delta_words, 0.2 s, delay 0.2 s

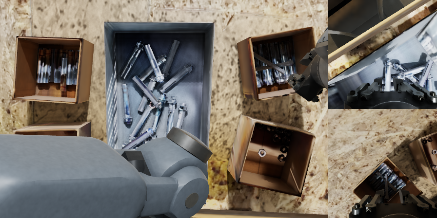R 216 669 14, 0 100 0, -57 0 -82, 28. L 9 776 -162, 2 99 -15, -82 10 56, 21. Camera 836, 0 100 -7, 100 0 0

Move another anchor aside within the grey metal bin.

R right 0 open 1 L left 1 down 12 near 1 tipaway 0 close 1
